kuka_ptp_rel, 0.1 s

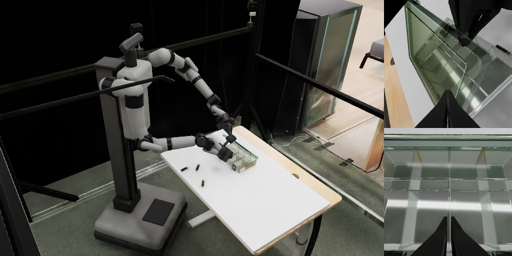R joints -5 9 -30 -95 -12 40 -34, 518 56 47, 41 61 -68, 82 -57 0, 4. L joints -23 59 -48 -95 4 -14 -17, 486 165 104, 55 -64 -53, -81 -26 -52, 0. Camera 839 -1451 1282, -28 78 -56, 94 34 0

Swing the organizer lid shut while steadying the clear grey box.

R: PTP_REL {A1 -0.07, A2 0.34, A3 -0.05, A4 -0.51, A5 0.11, A6 0.29, A7 -0.33}
R: GRIP(20.0)
L: PTP_REL {A1 0.40, A2 -0.73, A3 0.76, A4 1.45, A5 4.17, A6 -0.19, A7 -3.20}
